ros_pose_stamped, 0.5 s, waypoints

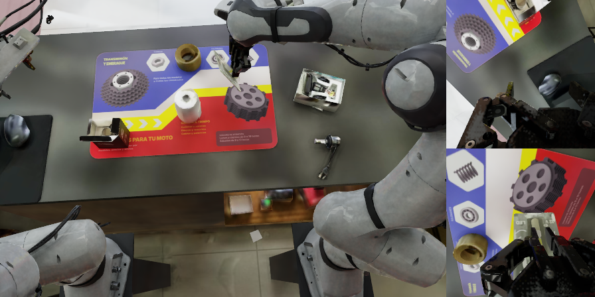R 516 -90 142, -21 18 -96, -96 -20 18, 20. L 427 455 283, 1 0 -100, -84 54 -1, 88. Camera -49 -32 1054, 33 -1 -94, -6 -100 -1
right_pose: {position: {x: 0.5158, y: -0.0895, z: 0.1423}, orientation: {x: -0.761, y: 0.634, z: 0.140, w: 0.001}}
right_gripper: {position: 0.0198}
left_pose: {position: {x: 0.4265, y: 0.4547, z: 0.2834}, orientation: {x: -0.482, y: 0.876, z: -0.001, w: 0.005}}
left_gripper: {position: 0.0878}

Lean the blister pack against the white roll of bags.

right_pose: {position: {x: 0.5239, y: -0.0221, z: 0.1370}, orientation: {x: -0.910, y: 0.381, z: 0.163, w: 0.000}}
right_gripper: {position: 0.0000}
left_pose: {position: {x: 0.4265, y: 0.4549, z: 0.2835}, orientation: {x: -0.481, y: 0.877, z: 0.000, w: 0.005}}
